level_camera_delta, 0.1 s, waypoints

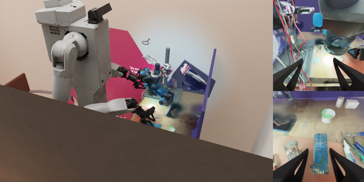R 117 1111 1220, 72 68 -15, -25 6 -97, 62. L 76 983 1520, 87 36 -32, -34 -3 -94, 89. Camera 1128, 0 56 83, 100 0 0

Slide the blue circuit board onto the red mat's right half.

R498507500500502500501 L501497499
